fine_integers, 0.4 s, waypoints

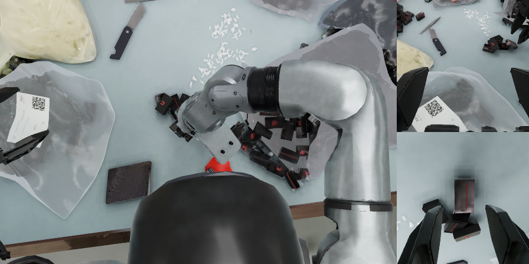R 236 23 46, 10 13 -99, -62 78 4, 40. L 250 276 160, 48 -78 -39, -85 -53 2, 82. Camera 109 18 698, 16 -1 -99, -9 -100 0
23551,2346,4586,-9891,28335,1421,4044,25038,27605,16035,19675,-10763,12869,8180

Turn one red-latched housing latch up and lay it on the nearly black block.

23666,2762,1906,-9983,28216,893,4016,25036,27605,16024,19679,-10761,12868,8180
